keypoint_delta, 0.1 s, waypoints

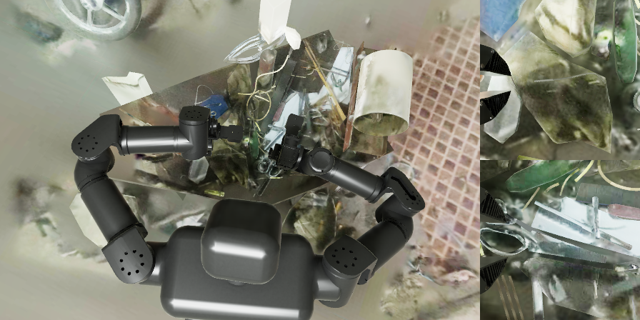R 152 1165 376, 1 98 22, 96 5 -28, 39. L -108 1160 408, 0 100 1, -7 1 -100, 18. Camera 1254, 1 95 30, 100 -1 0

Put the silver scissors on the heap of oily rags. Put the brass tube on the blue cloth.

R484515519512505493508501460 L511500434495500493502501501
